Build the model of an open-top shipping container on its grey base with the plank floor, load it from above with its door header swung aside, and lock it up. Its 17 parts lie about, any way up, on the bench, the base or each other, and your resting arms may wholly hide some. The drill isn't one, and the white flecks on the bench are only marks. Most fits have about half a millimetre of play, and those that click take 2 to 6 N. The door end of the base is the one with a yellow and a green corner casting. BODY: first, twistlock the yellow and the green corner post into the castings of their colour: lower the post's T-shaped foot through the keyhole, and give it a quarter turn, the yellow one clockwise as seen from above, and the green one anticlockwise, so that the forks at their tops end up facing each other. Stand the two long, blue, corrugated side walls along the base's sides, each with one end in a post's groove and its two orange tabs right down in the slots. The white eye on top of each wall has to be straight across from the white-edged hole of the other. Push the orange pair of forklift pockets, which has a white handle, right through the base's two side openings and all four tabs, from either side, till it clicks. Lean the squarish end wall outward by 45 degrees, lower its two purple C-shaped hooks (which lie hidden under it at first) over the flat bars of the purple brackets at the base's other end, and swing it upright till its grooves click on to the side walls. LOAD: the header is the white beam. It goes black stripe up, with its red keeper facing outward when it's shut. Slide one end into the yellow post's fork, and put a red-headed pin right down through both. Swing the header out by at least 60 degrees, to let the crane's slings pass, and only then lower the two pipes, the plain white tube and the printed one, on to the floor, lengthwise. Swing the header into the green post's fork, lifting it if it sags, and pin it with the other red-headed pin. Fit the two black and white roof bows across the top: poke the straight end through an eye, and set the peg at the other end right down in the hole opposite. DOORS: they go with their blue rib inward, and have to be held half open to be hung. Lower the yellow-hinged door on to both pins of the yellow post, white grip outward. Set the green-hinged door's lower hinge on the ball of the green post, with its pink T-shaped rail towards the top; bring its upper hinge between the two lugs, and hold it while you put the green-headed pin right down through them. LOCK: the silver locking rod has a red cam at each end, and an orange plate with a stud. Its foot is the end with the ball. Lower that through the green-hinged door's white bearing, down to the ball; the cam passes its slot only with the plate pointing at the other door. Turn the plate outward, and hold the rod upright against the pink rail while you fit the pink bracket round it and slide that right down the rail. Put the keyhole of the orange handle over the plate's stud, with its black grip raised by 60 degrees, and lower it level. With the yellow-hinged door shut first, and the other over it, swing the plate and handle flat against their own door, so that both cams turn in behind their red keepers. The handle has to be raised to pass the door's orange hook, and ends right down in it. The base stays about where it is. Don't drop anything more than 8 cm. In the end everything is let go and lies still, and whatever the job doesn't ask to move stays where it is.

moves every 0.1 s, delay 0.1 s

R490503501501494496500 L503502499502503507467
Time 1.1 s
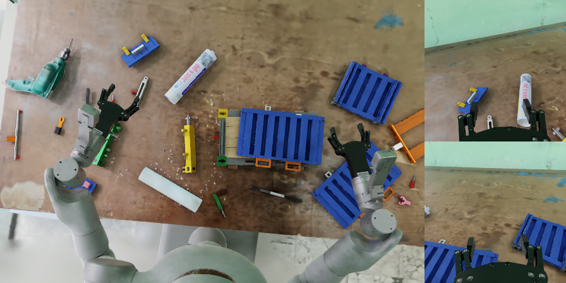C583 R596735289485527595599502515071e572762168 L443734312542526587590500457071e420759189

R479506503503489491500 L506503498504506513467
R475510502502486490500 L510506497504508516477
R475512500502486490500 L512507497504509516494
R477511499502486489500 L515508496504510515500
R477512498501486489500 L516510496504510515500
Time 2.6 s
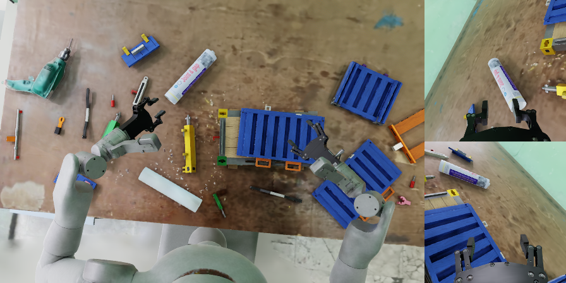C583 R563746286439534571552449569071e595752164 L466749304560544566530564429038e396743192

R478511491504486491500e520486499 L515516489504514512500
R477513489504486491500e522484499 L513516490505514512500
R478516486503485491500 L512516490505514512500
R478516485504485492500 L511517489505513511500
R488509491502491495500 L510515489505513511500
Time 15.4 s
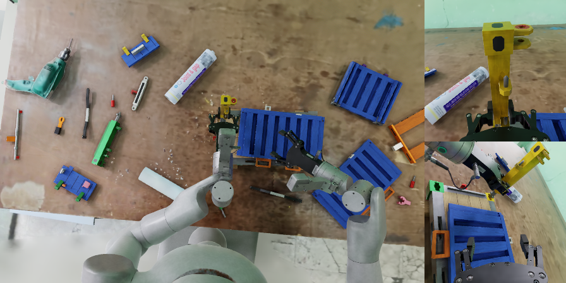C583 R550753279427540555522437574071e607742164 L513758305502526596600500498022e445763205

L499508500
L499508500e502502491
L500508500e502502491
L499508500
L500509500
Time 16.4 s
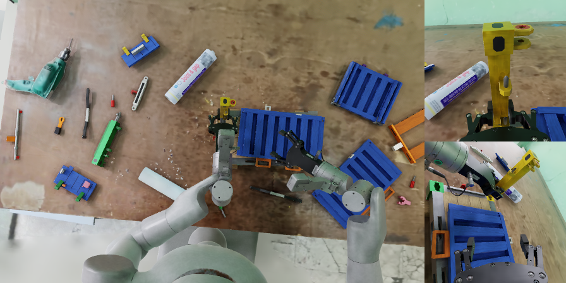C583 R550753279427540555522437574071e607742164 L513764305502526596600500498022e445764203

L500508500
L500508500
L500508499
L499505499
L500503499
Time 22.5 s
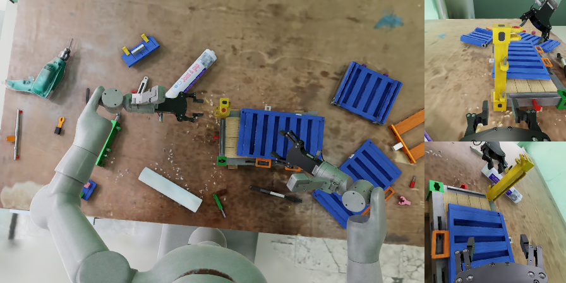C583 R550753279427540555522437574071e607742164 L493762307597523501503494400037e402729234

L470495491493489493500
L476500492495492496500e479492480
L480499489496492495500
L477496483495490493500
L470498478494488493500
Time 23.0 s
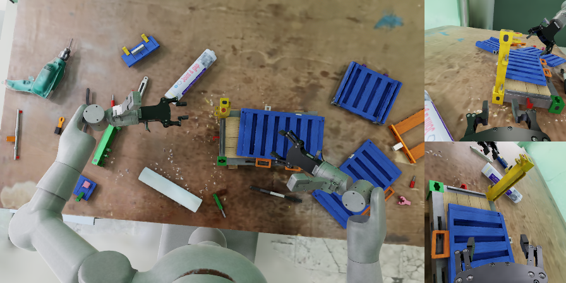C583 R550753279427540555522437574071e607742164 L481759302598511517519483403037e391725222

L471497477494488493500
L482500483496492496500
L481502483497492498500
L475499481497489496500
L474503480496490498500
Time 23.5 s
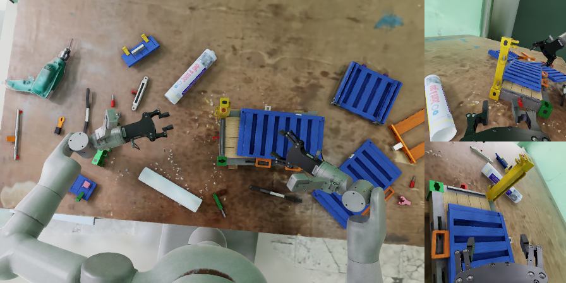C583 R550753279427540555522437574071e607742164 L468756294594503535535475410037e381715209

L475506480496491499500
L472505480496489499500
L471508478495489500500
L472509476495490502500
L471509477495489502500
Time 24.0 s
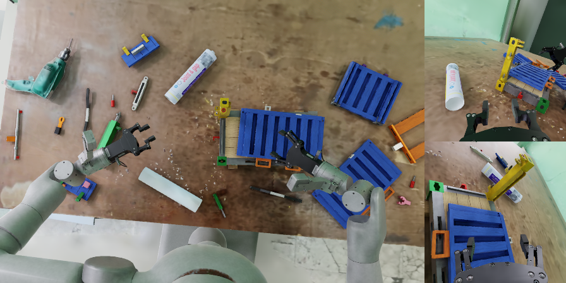C583 R550753279427540555522437574071e607742164 L454757285585503552551470419037e376698203

L471509477495489502500
L472510477495490503500
L471510477495490504500
L471510477495490504500
L472510477494490504500
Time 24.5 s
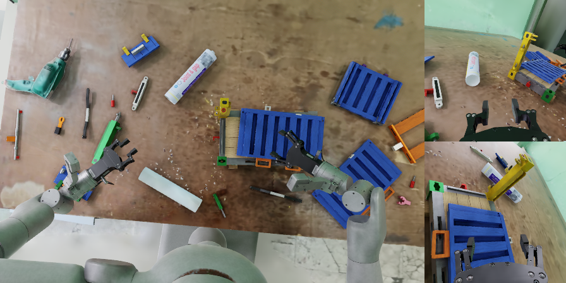C583 R550753279427540555522437574071e607742164 L439760275573511567567468433037e376683204

L472510476494490504500
L472509477494491504500
L471510477494491504500
L472509477494491504500
L473510477494491504500
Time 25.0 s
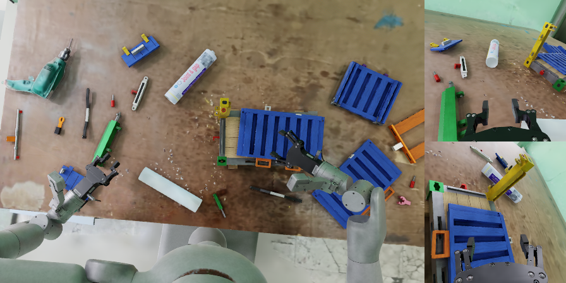C583 R550753279427540555522437574071e607742164 L425764264559522577579467449037e378674205

L472511478494491503500e500494491
L472512478494491503500e498497487
L474509483496492502500
L483505490498495502500
L487507494498497500500
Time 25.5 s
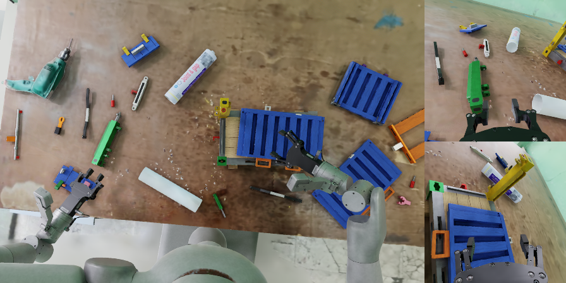C583 R550753279427540555522437574071e607742164 L412769255547531582587467462037e378672202

L486508496498496499500
L487509495498496500500
L490508495498497500500
L493506497e498504491
L494505497499499499500e498504490
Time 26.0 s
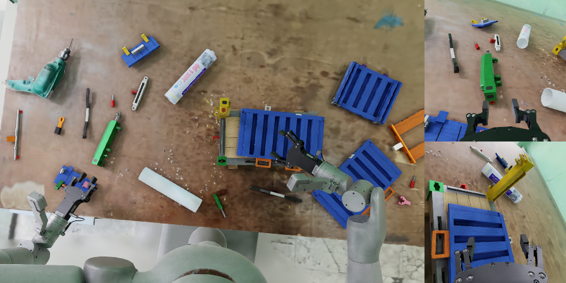C583 R550753279427540555522437574071e607742164 L406773253543534583588466468037e378674201

L494503500500498499500
L495504499
L495505498499498500500
L495505497
L497503498
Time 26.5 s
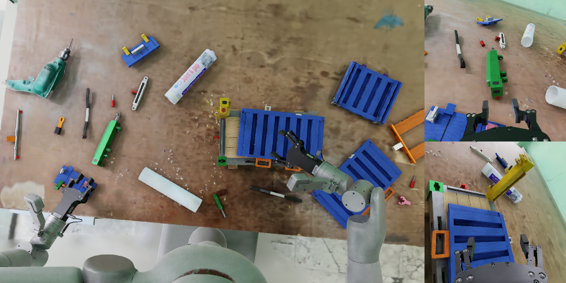C583 R550753279427540555522437574071e607742164 L403775252541534585589465471037e377675198

Le499501495
Le499500495
hold
hold
hold
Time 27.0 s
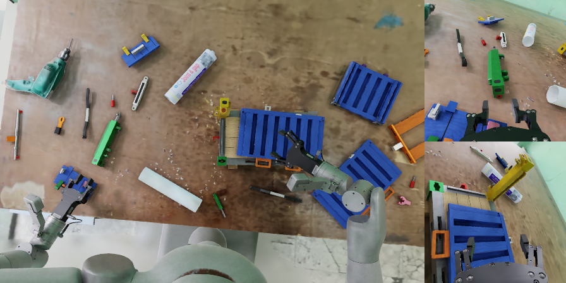C583 R550753279427540555522437574071e607742164 L403775252541534584589465471037e377676198

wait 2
L506504511
L510507520
L510504516500500499500
L508504513
L508505513
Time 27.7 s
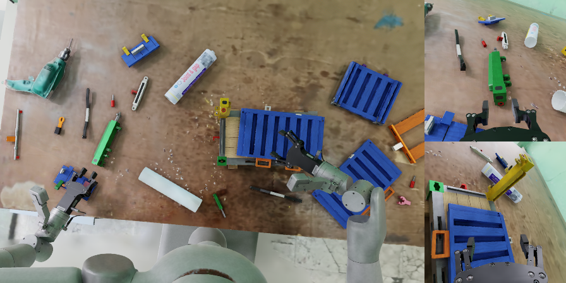C583 R550753279427540555522437574071e607742164 L406777258540535584589465472037e376677198

L508504511
L506503509
L505503508
L505502508e499504495
L505502508e499504494
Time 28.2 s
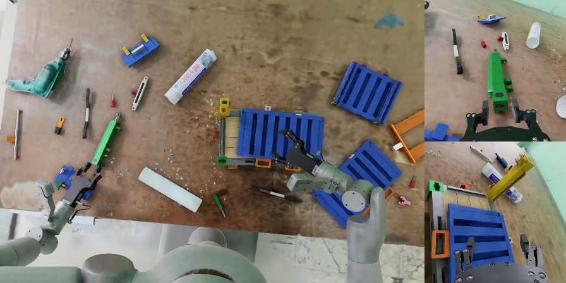C583 R550753279427540555522437574071e607742164 L408779262541535584589465472037e376679198

L504502508
L503501505
L502501503
L502501504
L503501504
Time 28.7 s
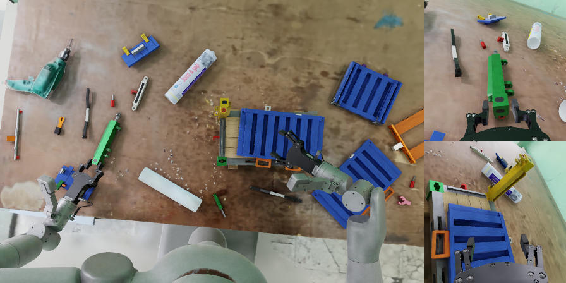C583 R550753279427540555522437574071e607742164 L409780265540535584589465472037e376681197

L502500503
L502500502500500499488
L501500501500500499488
L501499501500500500491
hold
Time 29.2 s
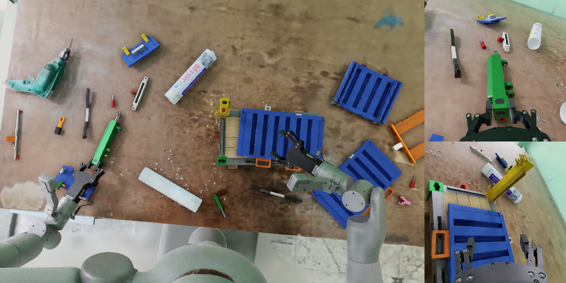C583 R550753279427540555522437574071e607742164 L409780265541535584589465472025e376681197

hold
hold
hold
L501500501500500500474
L501500501500500500474
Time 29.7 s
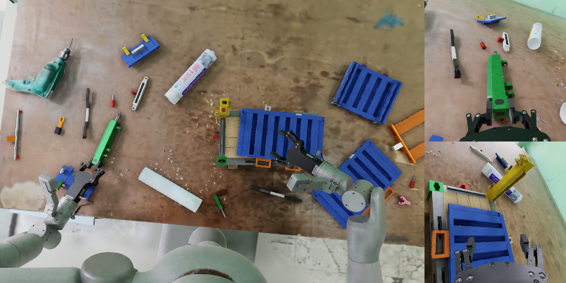C583 R550753279427540555522437574071e607742164 L410780266540535584589465472024e376681197

L501501501500500500476
L501501500500500500476
L500500500500500500476
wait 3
L500496500
L500492500
L500480501
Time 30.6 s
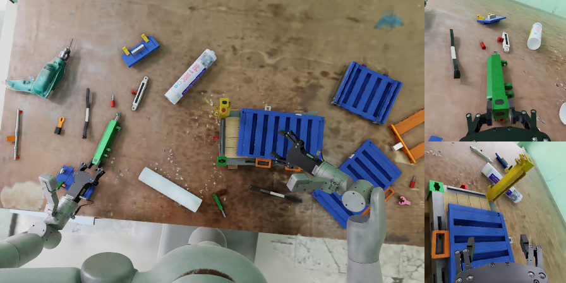C583 R550753279427540555522437574071e607742164 L410779265540536584589464473024e376678196

L500469502
L501463503
L500464502
L501477502
L500489502
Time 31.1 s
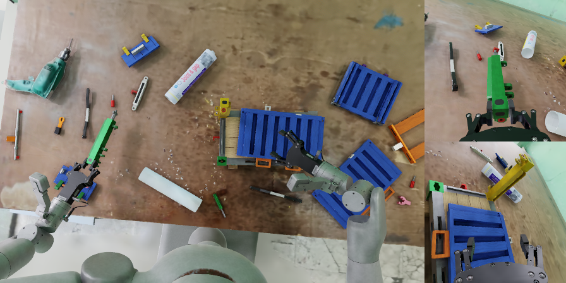C583 R550753279427540555522437574071e607742164 L409766265540536584589465473024e379668192

L501496502
L500497502
L501497502
L501497502
L501497502
L501498501
hold
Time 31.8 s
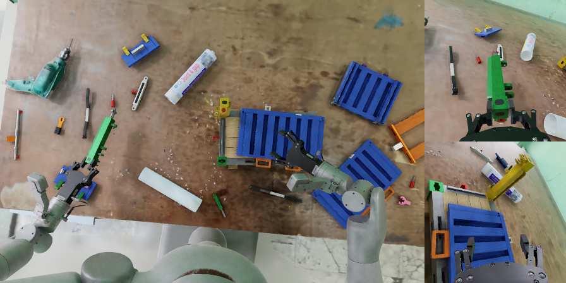C583 R550753279427540555522437574071e607742164 L410765266540535584589465472024e379667192

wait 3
L513494505505506500490
L526488511510512500490
L532485512512515500490
L529485511512515502490
L527484510513514503490
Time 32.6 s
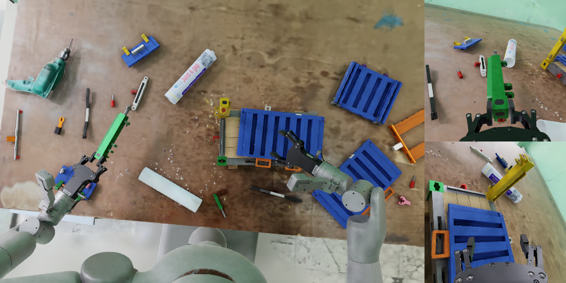C583 R550753279427540555522437574071e607742164 L421760270556524579582472450024e378671193

L526484509513513503490
L524485508513513503490
L523485507513513504490e497513498
L522485506513513505490e497512497
L520485506513512505490
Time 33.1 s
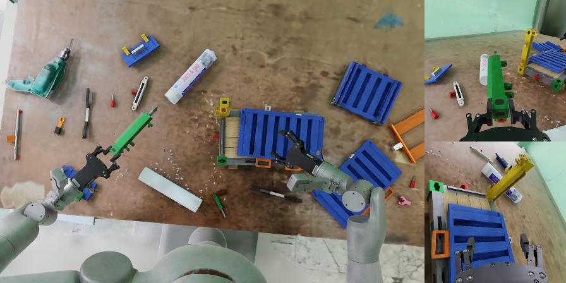C583 R550753279427540555522437574071e607742164 L434752272574511567567492427024e376676194

L519486505514511505490
L518486505515510505490
L517487504514510506490
L516487504514510506490
L515486504515510506490
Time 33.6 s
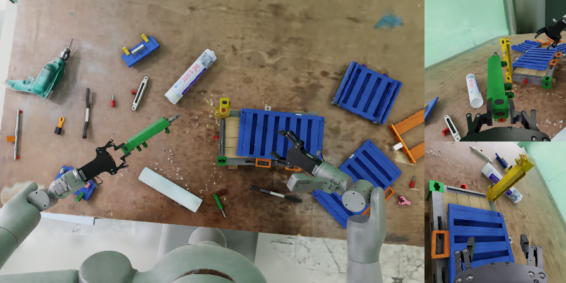C583 R550753279427540555522437574071e607742164 L444745273586505552550518415024e376680194

L514487504515509506490
L513487504515508506490
L514488504515508506490
L514488504516508506490
L514487505516508506490
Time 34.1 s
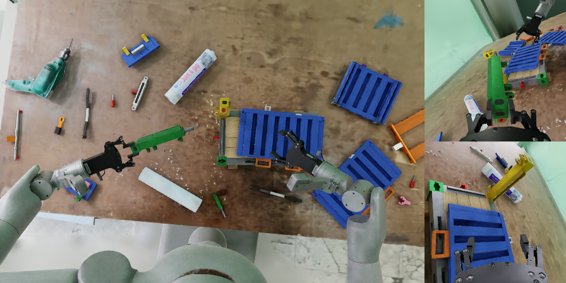C583 R550753279427540555522437574071e607742164 L451740273593505537530547417024e375683196

L514487505516508506490
L514487504516508506490
L514487504516508505490
L515487504516508505490
L516487504516508505490
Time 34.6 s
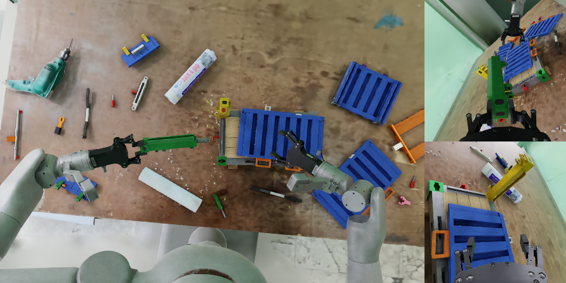C583 R550753279427540555522437574071e607742164 L459736273597509522509571430024e375687198

L517487503516508504490
L518487503516508504490
L519487502516509504490
L518488502514508503490
L516489502512507502490
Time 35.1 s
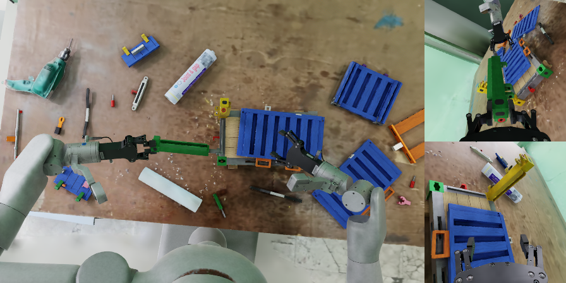C583 R550753279427540555522437574071e607742164 L467732273598516509491587452024e375690201

L513490501509506501490
L508492502505503500490
L506495502504502500490
L507496501505502501490
L509494501505503500490
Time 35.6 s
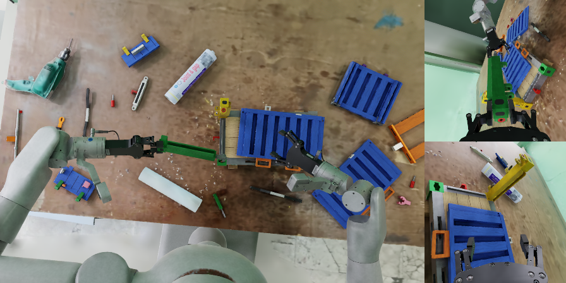C583 R550753279427540555522437574071e607742164 L471730273598519503483592464024e376693204

L509493502505503500490
L508494502505503500490
L506495502505502500490
L504496502
L503496502
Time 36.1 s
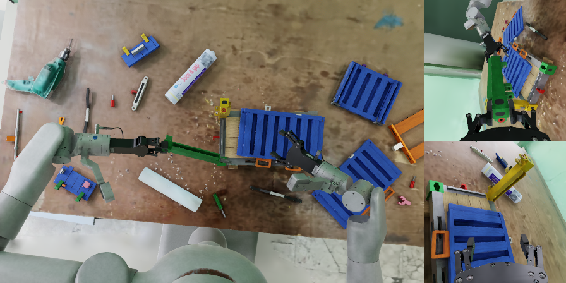C583 R550753279427540555522437574071e607742164 L473729273598521500480594472024e376694206

L502496501
L502496502
L501496502
L501497503
L501498502
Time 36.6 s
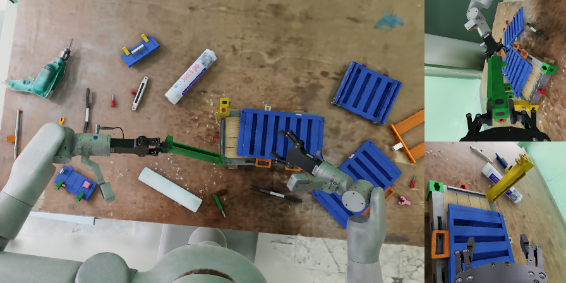C583 R550753279427540555522437574071e607742164 L474728273598520500480594472024e376694206

hold
hold
L508497499506505502490
L516495497512510505490
L520493496515512506490
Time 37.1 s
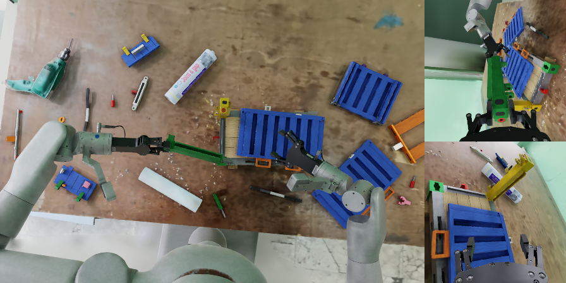C583 R550753279427540555522437574071e607742164 L477728272597524496476595481024e377695209

L519493496515511505490
L519494495515512505490
L519495495514512506490
L519496496515512506490
L518496496515511506490
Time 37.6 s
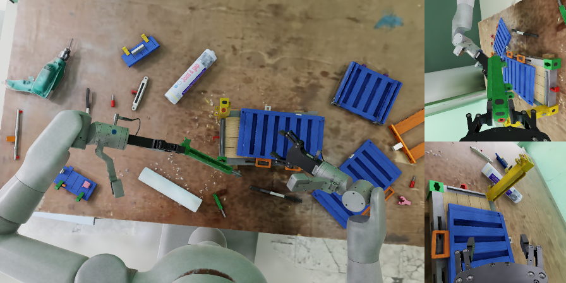C583 R550753279427540555522437574071e607742164 L486725270592536483465593511024e380699219

L517496496514511506490
L516497496515512506490
L516498497515512506490
L515498496514512507490
L514498497514512508490
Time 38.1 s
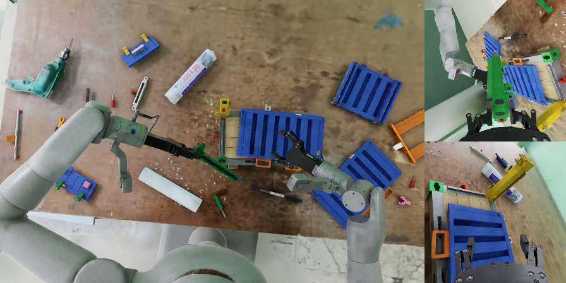C583 R550753279427540555522437574071e607742164 L494725268583551476461582541024e386696229

L513499497515512507490
L513500498515511507490
L513501497514511507490
L512501497514512508490
L511501498514512508490e517472514
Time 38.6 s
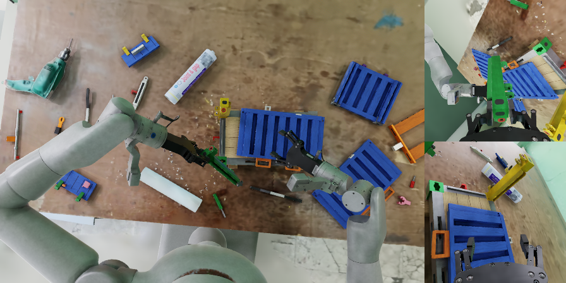C583 R550753279427540555522437574071e607742164 L501725266569567474463564568024e393684238

L510501499514512508490
L510502500514511508490
L509502501513511508490
L508502501514512508490
L508502502514511508490
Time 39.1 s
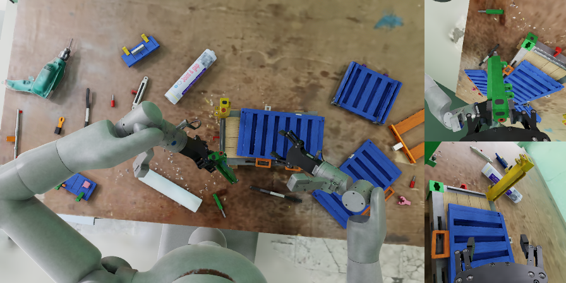C583 R550753279427540555522437574071e607742164 L506726265554582478473541587024e402672244

L508503502514511508490
L507503503514512509490
L506502504513511509490e522472502
L504501504508506505490e515476497
L503501506509506505490
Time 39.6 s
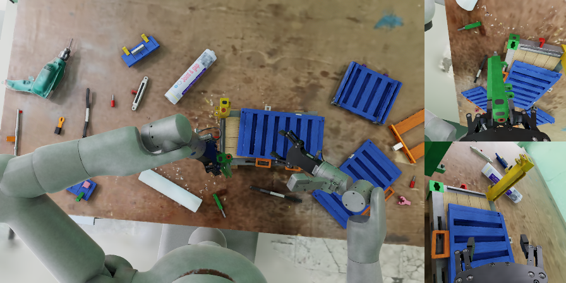C583 R550753279427540555522437574071e607742164 L509726264539591487486520597024e412661247

L503502507513509508490
L506502505514512509490e526472496
L507501505514512509490e527467492
L501500507509506506490
L500500505504502502490
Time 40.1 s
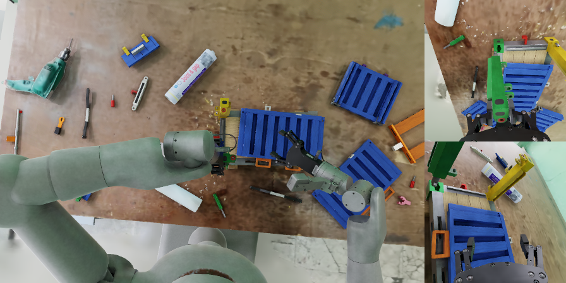C583 R550753279427540555522437574071e607742164 L512727265525597499502501600024e421651246

L499500505
L500500506
L499500505
L499500505
L500500504
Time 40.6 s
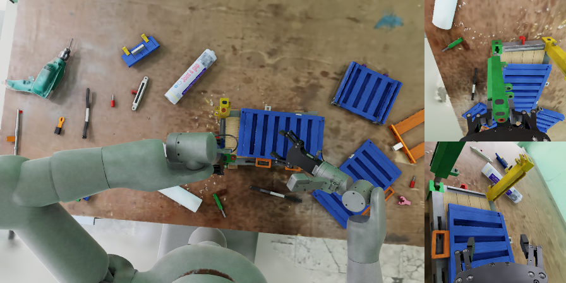C583 R550753279427540555522437574071e607742164 L511727266525597499502500600024e422650245

L500500503
hold
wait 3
L499502501
L499504501499500501490
L499504500e506491496
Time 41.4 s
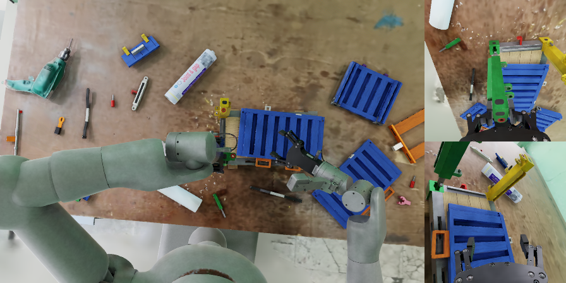C583 R550753279427540555522437574071e607742164 L511728267525597500502499600024e422650245

L500503499e506491495
L499502500
L500505499
L500507498e507489494
L500508497e509485491
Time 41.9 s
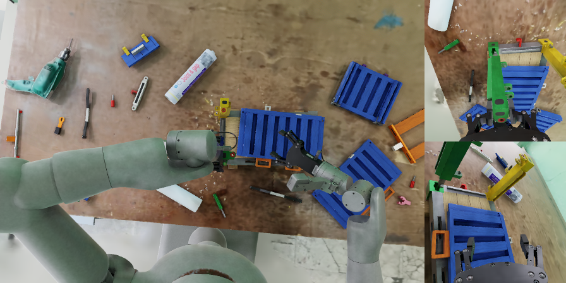C583 R550753279427540555522437574071e607742164 L511730267525597499502501600024e424647243

L498506500
L499506499
L500506498e507491495
L500507498e509489493
L498508499
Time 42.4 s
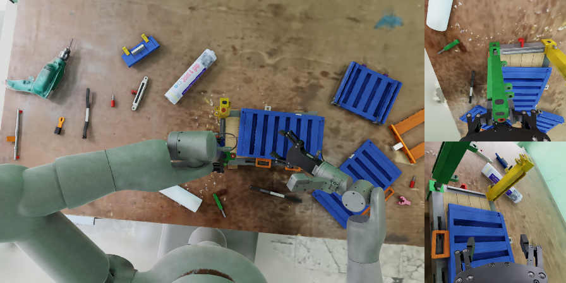C583 R550753279427540555522437574071e607742164 L512732267526597500502500600024e426643241

L497510499
L500500500500500500490
L500500500
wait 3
L500499499
L500497499
L500495499
